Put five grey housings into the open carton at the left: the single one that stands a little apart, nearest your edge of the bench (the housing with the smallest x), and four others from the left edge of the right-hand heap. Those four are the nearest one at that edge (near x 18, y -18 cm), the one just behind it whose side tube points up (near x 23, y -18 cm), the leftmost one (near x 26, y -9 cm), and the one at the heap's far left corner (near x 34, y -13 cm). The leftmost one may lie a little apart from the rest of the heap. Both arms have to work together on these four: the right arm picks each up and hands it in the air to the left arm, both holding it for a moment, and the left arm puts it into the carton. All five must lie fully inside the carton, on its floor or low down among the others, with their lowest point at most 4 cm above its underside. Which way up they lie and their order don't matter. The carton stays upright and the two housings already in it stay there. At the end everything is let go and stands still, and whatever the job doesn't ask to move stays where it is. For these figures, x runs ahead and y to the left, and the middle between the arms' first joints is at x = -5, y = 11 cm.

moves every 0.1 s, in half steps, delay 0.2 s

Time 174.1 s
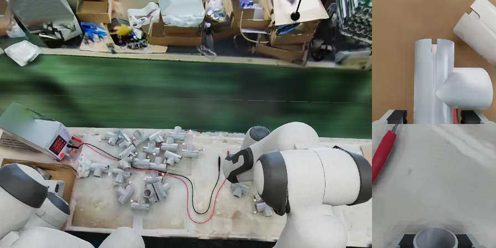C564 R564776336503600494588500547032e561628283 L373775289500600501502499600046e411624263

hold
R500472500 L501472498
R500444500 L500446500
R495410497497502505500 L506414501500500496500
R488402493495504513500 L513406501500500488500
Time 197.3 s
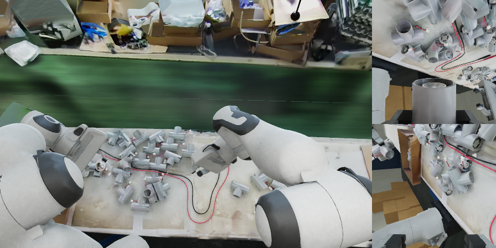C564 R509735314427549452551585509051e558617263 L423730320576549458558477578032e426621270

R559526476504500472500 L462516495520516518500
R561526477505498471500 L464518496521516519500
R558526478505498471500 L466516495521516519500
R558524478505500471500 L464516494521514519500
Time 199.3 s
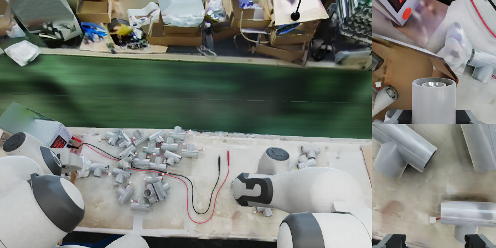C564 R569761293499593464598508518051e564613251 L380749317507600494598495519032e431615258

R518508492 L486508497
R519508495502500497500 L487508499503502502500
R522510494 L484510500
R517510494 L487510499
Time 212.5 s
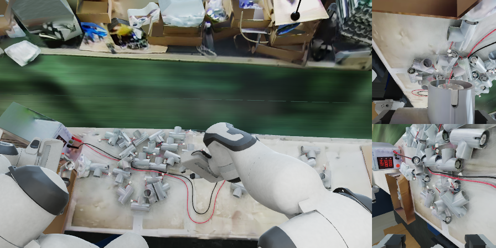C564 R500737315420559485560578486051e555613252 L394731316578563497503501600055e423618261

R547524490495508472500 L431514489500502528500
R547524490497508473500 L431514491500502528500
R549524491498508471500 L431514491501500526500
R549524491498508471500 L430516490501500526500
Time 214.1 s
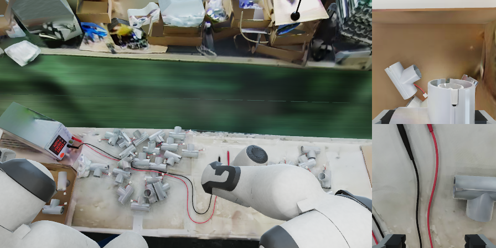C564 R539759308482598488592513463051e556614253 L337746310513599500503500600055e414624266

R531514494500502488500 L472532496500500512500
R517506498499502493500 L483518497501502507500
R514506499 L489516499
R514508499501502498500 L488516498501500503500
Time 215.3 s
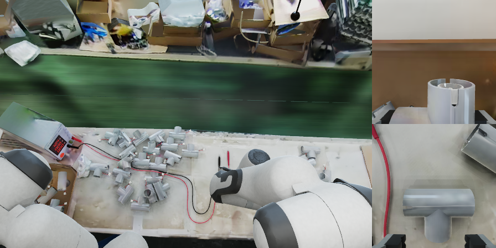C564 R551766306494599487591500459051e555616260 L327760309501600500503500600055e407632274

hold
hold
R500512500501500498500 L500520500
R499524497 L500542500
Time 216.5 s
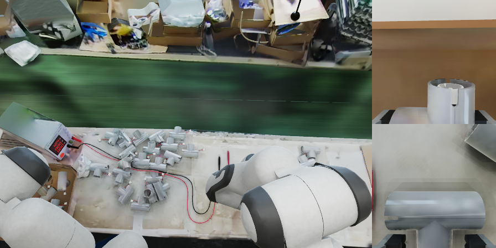C564 R551773305495599488591499459051e551620269 L326773308500600500503500600055e401639278

R499510502 L499516502
R499510502 L498516499
R497508501 L497514501
R498504499500500500495 L499506502500502500515
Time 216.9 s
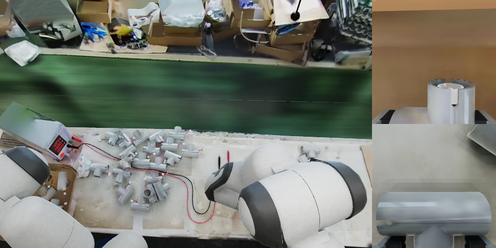C564 R551775305496599488591499459051e551621272 L326776308500600500503500600055e400640279

R500500500500500500495 L499502502500502500515
R500500500500500500491 L498500499500500500511
R500500500500500500491
R500500500500500500495
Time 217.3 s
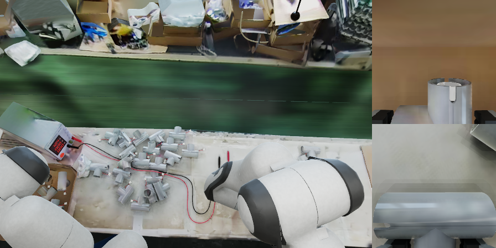C564 R551775305496599487591499459043e551622273 L326776308500600500503500600070e399641279

R500500500500500500491
R500500500500500500491
R500500500500500500491
R500500500500500500495
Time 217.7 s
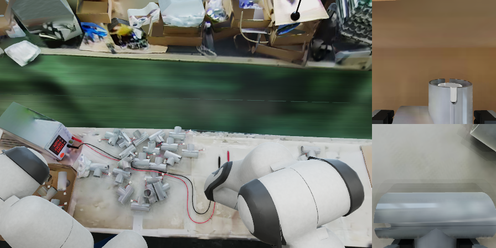C564 R551775305496599488591499459032e551622272 L326776308500600500503500600069e399641279

R500474500500500500495 L500474500
R500446500500500500495 L500446500
R492412498501500507506 L509412500498500495500
R490402497501498510500 L517402498499500490500
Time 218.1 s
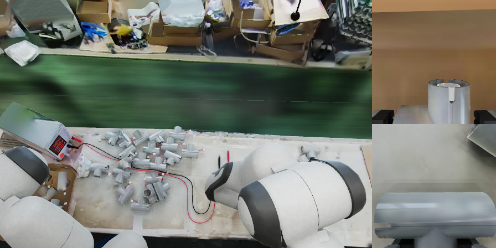C564 R551773306496599488591499459032e552620268 L325774309500600500503500600069e400640278

R477408501502496517500 L541408500500500484500
R459416504503496520500 L564416501500498479500
R437430506504496525500 L588430503498498476500
R432438507504494525500 L593434506499498474500
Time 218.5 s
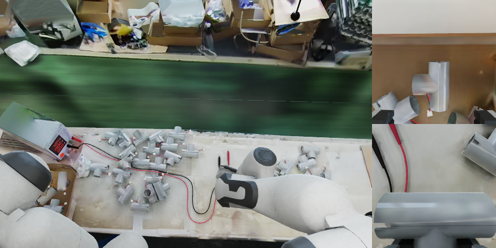C564 R548754306487599489592508461032e563612244 L331755309509600501503499600069e409629271

R432442507503494527500 L596440506500498475509
R432440510503494527500 L596438506500498475509
R432436510505494528500 L597438507500498475506
R432438507505494528500 L596436508501498473500
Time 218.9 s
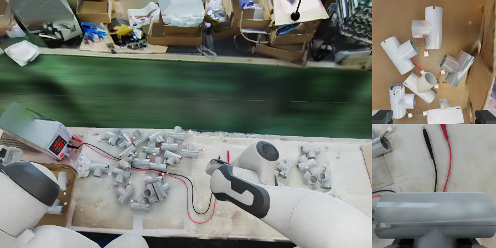C564 R532739308467594491590528466032e571612230 L353739311530595501502499600076e420620261

R439444507505494528500 L586442507501498473500
R443450507503494527500 L580448504500498475500
R449462508503494527500 L570464505500498475500
R450472507505492528500 L569474504500498475500
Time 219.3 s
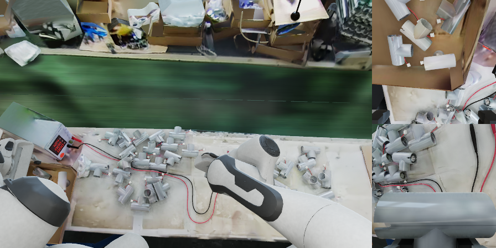C564 R519727310450586493584546472032e577613225 L371727313548588502500498600076e427615254

R453484506505494528500 L566484505500498475500
R452488507503494527500e491496527 L568486506500498475500
R449490508503494527500e483494534 L570488507501498473500
R448492510505494528500 L569492504501498473500
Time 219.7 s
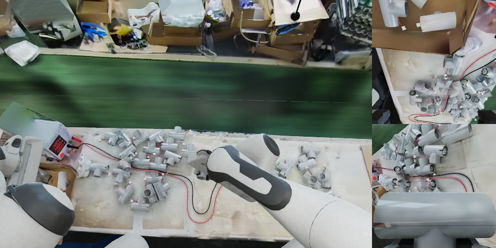C564 R510722310436577492576561477032e579613227 L383723314562579503499498600076e430614252

R449496508506494526500 L569494504500498475500
R451496509506494526500 L570494507500500475500
R450496511505494528500 L570494507500498475500
R451496509505494528500 L566496505501498473500
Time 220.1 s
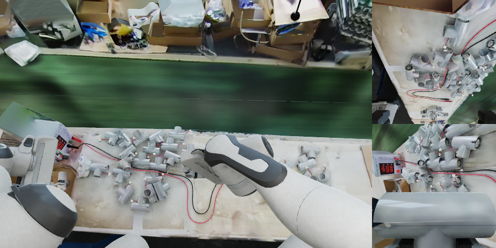C564 R499721312422561491562577484032e575612235 L400721315578563503497498600076e430614252

R451500509503494527500 L567500503501498473500
R451498509504494525500 L568500506500498475500
R451498509506494526500 L569498509500498475500
R449498508505494528500 L570496507500498475500
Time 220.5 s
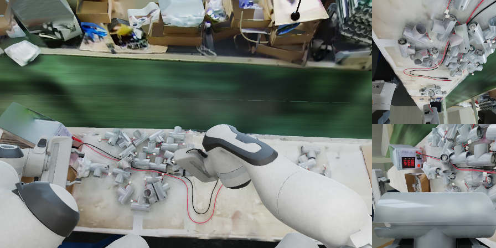C564 R490720313413547489548587488032e568612242 L412720316587549505496498600076e431614253

R451500509505494528500 L568500506501498473500
R451502509504494525500 L568500506501498473500
R451500509504496525500 L568500506501500473500
R451498509505494528500 L566500505500500475500
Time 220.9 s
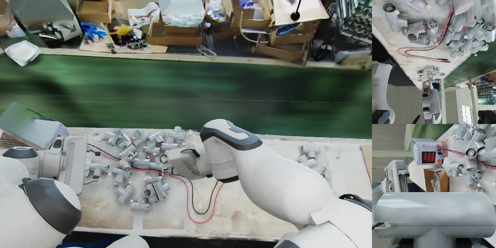C564 R480719314406530486531595493032e557613250 L427719318595531506494498600076e431615255

R471500507503496515500 L539500504499498486500
R475502504502498513500 L533500503500498488500
R473492503503498515500 L535496504501498487500
R469498503502496517500 L546500503501500482500
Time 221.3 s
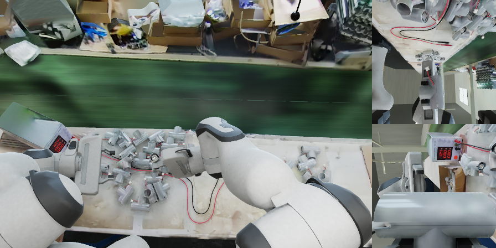C564 R472719316403515483516599497032e545616257 L438719319598516507493499600076e430616260

R481508505502498508500 L527506501500500491500
R485500506501500507500 L515500502501500494500
R487494502501500507500 L515496502500498496500
R483498502501498507500 L523498499499500493500
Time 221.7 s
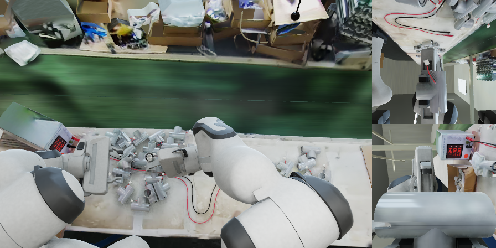C564 R467719316402507481508600498032e541618260 L445719320599508507493499600076e429617262

R485502503502498505500 L521502500
R486500504 L515502502500500496500
R491500504502500505500 L515500502500498496500
R490500501502498505500 L516502500498498495500
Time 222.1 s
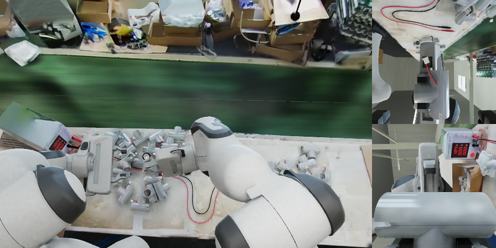C564 R465719316402504480504600499032e538619261 L448718320600504507493500600076e430617262

R490502501500498504500 L516502500500500496500
R492500502 L509500500
R496498503
hold
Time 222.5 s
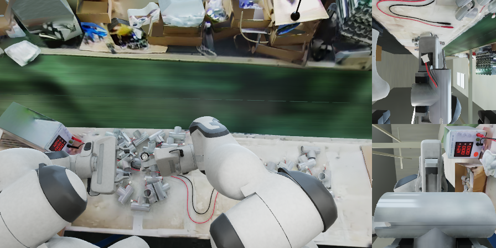C564 R463719317402501479501600500032e537620262 L451719320600501508492500600076e430617263

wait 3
R485500498 L513502498499502497500
R476500498 L524502498
R471500498 L530504501499502497500
R486502501 L518504501
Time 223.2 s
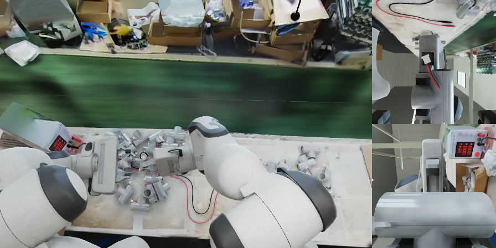C564 R461719316402500479500600500032e536621262 L453718320600499507493500600076e430617264

R490500501 L511502501
R490500501 L513500501
R485500498 L518500501
R484502500 L518500501
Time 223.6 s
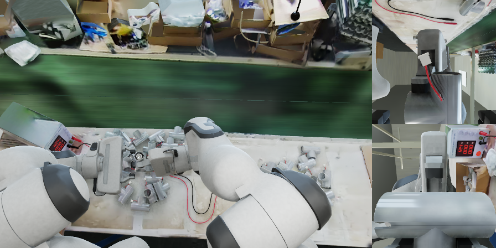C564 R458719316402500479501600500032e535621262 L456719320600498506494501600076e431617264

R485502498 L515502502500500500500
R487500499 L513502501
R493500501 L511502501500502500495
L503502502500500500495
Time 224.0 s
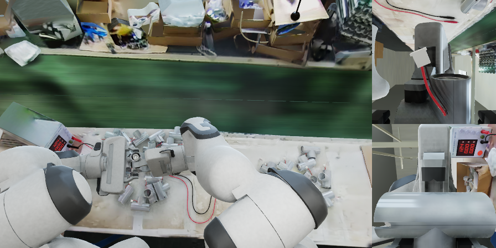C564 R455719316402500479501600500032e534621262 L459719320600498506494501600076e432617264

L501500503500500500491
L500502500500500500491
L500502500500500500495
L500502500500500500491
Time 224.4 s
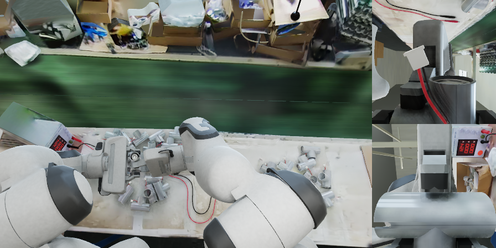C564 R455719316402501479501600500032e533621262 L460719320600498506494501600062e432617264

L500500500500500500491
L501500498500500500491
L501500498500500500495
R500500500500500500520 L501500498500500500495
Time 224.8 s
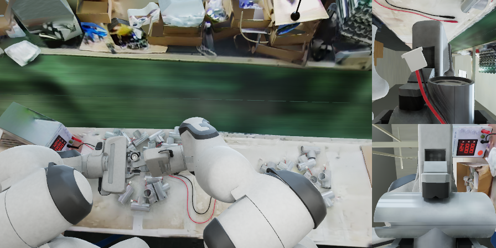C564 R455719316402501479501600500032e533621262 L460719321600498506494501600055e432617264

R500500500500500500520 L501500498500500500495
R519500504500500500514 L482500499502500501506
R536500506 L462500499
R549498507 L443502495503504504500
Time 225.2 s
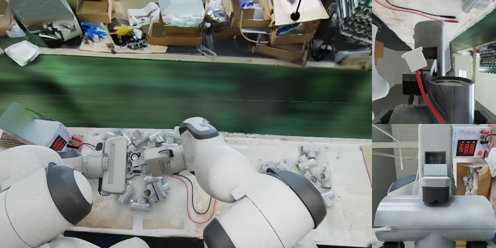C564 R455719317402501480501600500053e534621262 L459719320600498506494500600055e431617264

R548496504 L439506493504506505500
R542498503 L440510492510512510500
R542498503 L438514488514514512500
R544498504 L436516483514518515500
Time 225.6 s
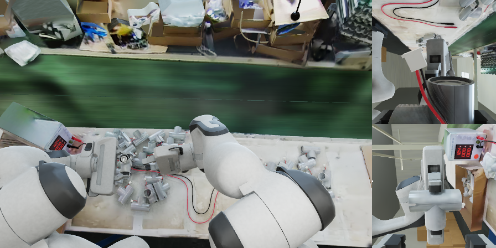C564 R464719319402501480501600499051e536621263 L449720319600502503497497600055e429618265

R545498502 L437520481516518516500
R544498504 L438522479518520517500
R544498504 L439524477519520520500
R527498501 L439526477519520520500
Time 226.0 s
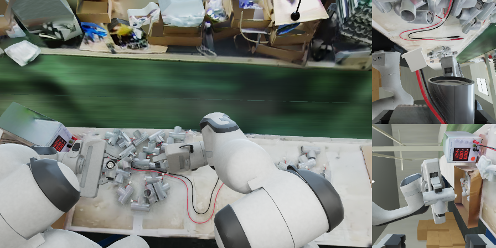C564 R474719321402501480501600499051e539620264 L435724314598516489513484598055e425619266

R509498496 L441526478520520521500
R498498492 L442526477520522521500
R497498494 L444526478519522522500
L446524479519520522500
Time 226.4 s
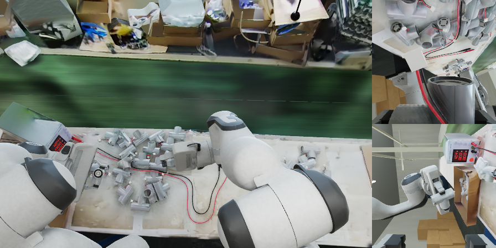C564 R477719321402501480501600499051e541620265 L424729309593530479529474592055e424620266

L446522479521520523500
L444522478522522522500
L446522479522522522500
L447524479520520521500
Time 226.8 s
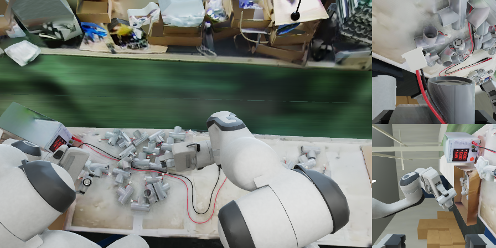C564 R477719321402501479501600499051e541620264 L411735304581551470551466579055e425619264

L448522478519520522500
L448522478521520523500
L448522478521522523500
L448522478522522522500
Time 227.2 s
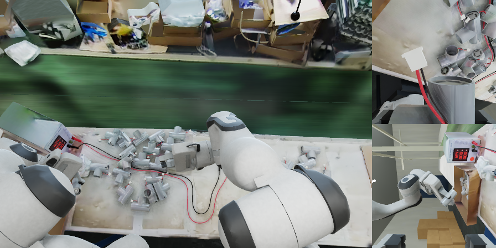C564 R477718321402501479501600500051e541620264 L399739300566568468568464564055e426617261

L447524479520520521500
L446524479522520522500
L447524477521520523500
L447522477521520523500
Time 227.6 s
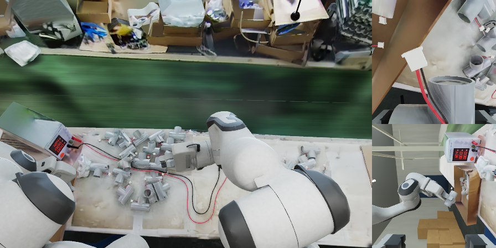C564 R477718321402501479501600500051e541620264 L388744295549582470583467546055e427616257

L444522478521522523500
L441524478522522522500
L442524477520520521500
L442524477520518521500
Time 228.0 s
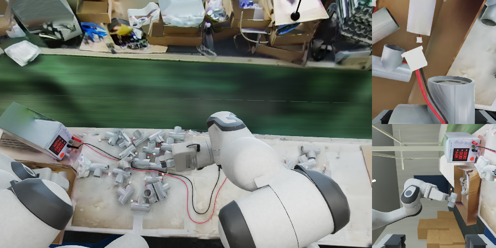C564 R477718321402501479501600500051e541620264 L376749291530593477593476527055e427615254

L439526477520518521500
L439528477519518520500
L439526477517518519500
L444522482516516516500
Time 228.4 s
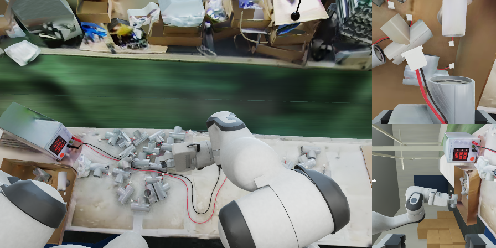C564 R477718321402501479501600500051e541620264 L365753286516598487598486512055e425616253

L453520485514512512500
L463516488510508510500
L479508497506504506500
L483506497503502504500
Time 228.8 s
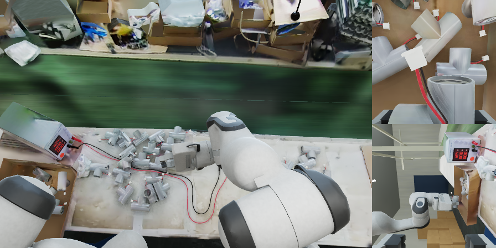C564 R477718321402501479501600500051e541620264 L355758282504600496600496500055e420618255

L480506495503500502500
L476508493
L481508496503500502500
L484506500
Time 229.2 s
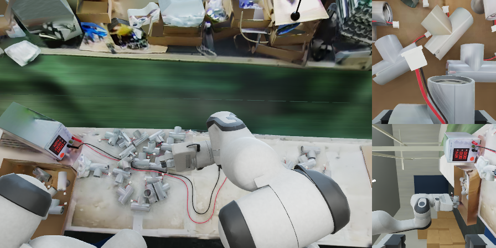C564 R477718321402501479501600500051e541620264 L351759281502600498600498498055e418619256

L485506498503502504500
L482506495
L486504497
L491502500
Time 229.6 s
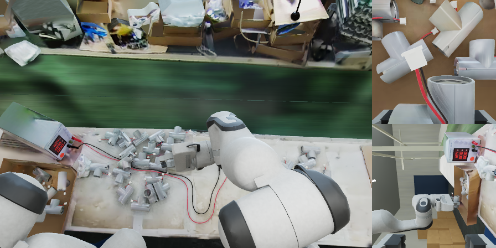C564 R477718321402501479501600500051e541620264 L348760280500600499600500497055e415620257

L495500502
hold
hold
L498522503
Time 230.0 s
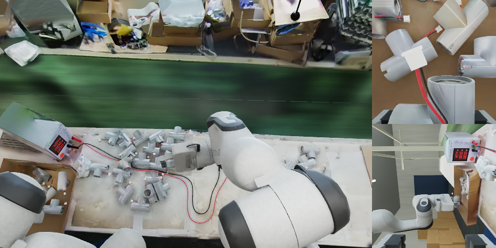C564 R477718321402501479501600500051e541620264 L347761279500600499600500497055e414621258

L498542503
L496554503
L496542503
L497526501
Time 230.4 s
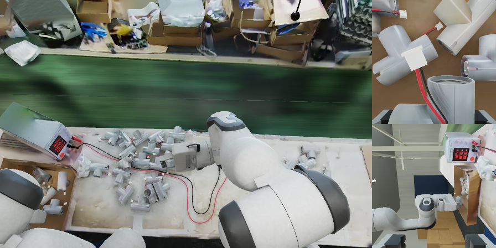C564 R477718321402501479501600500051e541620264 L347766280500600499600500497055e411623260

L497512501
L497512501
L499514502
L500518500
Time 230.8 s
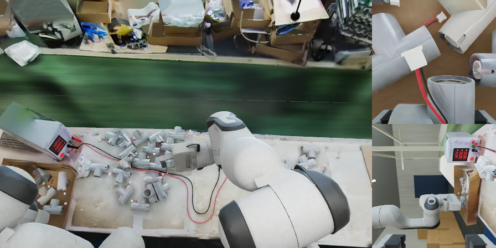C564 R477718321402501479501600500051e541620264 L347772280500600500600500497055e406627263

L497518501
L496514503
L497514501
L500510500
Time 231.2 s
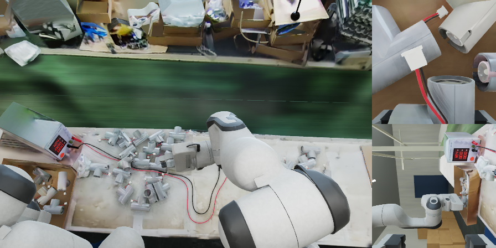C564 R477718321402501479501600500051e541620264 L347775280500600499600500497055e404628264

L498504499502500501515
L497500501502500501515
L497500501500500500512
hold
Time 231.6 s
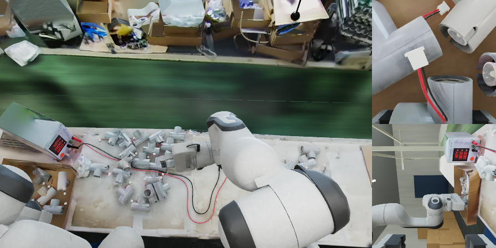C564 R477718321402501479501600500051e541620264 L347776280500600500600500497064e402630264

hold
hold
L499474497
L500446500
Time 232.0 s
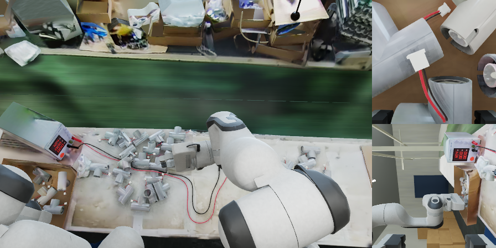C564 R477718321402501479501600500051e541620264 L347776280500600500600500497070e404628263

L503416502
L506410501
L504412505
L500412512
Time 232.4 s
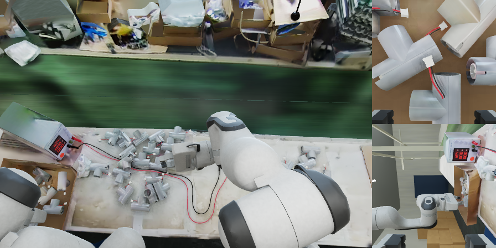C564 R477718321402501479501600500051e541620264 L346765281500600500600500497070e411623259

L502414522
L500416528
L499424530
L498428531
